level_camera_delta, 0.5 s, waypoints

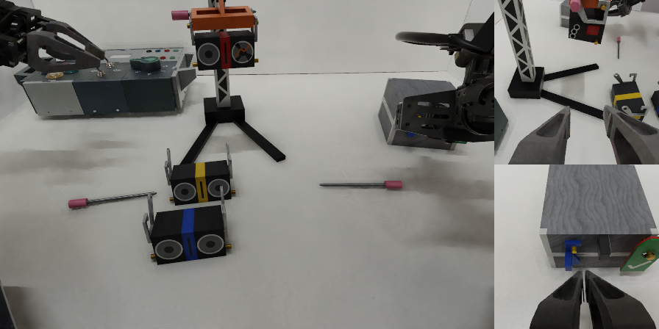R 291 247 416, 16 58 80, 98 -1 -18, 0. L -229 138 443, 92 36 15, 15 0 -99, 29. Camera 315, -1 61 79, 100 2 0

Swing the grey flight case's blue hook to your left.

R495510521500500502500 L500500500500500500501
